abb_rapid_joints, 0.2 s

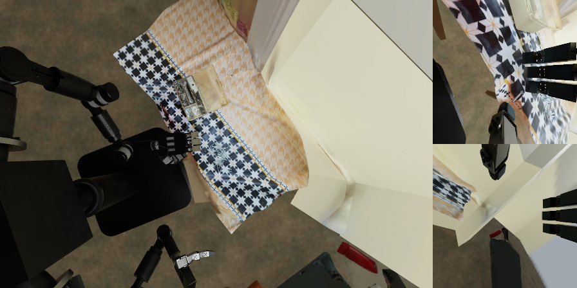R joints 95 -73 -123 -49 86 -126 -10, 344 -468 196, 92 0 -39, -1 100 -3, 114, tips -112 -40 144, -161 -174 131, -136 -196 131, -109 -214 123. L joints -106 -86 -9 52 89 -77 63, 401 34 3, 19 -7 -98, 92 36 15, 47, tips -112 62 133, -113 118 127, -89 136 126, -63 154 127. Camera 519 -35 1200, 2 4 -100, 93 -37 0
T_ROB_R: MoveAbsJ [95.2,-72.6,-123.4,-48.8,86.2,-126.1,-10.4], vmax, fine, tool0;
T_ROB_R: g_MoveTo 114.0;
T_ROB_R: Set_thumb [-111.7,-40.4,144.2];
T_ROB_R: Set_index [-161.4,-173.5,130.6];
T_ROB_R: Set_middle [-136.2,-195.7,130.5];
T_ROB_R: Set_ring [-109.2,-214.0,122.9];
T_ROB_L: MoveAbsJ [-105.9,-85.9,-9.0,52.1,88.8,-77.4,62.9], vmax, fine, tool0;
T_ROB_L: g_MoveTo 46.5;
T_ROB_L: Set_thumb [-111.9,62.3,133.2];
T_ROB_L: Set_index [-113.4,117.7,126.9];
T_ROB_L: Set_middle [-88.7,136.0,126.4];
T_ROB_L: Set_ring [-63.2,153.5,126.5];

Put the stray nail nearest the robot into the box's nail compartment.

T_ROB_R: Set_index [-160.7,-172.7,131.0];
T_ROB_R: Set_middle [-135.7,-195.0,130.9];
T_ROB_R: Set_ring [-109.0,-213.8,123.0];
T_ROB_L: MoveAbsJ [-106.3,-84.7,-8.6,53.4,88.3,-76.2,62.6], vmax, fine, tool0;
T_ROB_L: g_MoveTo 46.1;
T_ROB_L: Set_thumb [-111.9,62.1,133.4];
T_ROB_L: Set_index [-113.0,117.2,127.3];
T_ROB_L: Set_middle [-88.7,136.1,126.9];
T_ROB_L: Set_ring [-63.1,153.4,126.5];
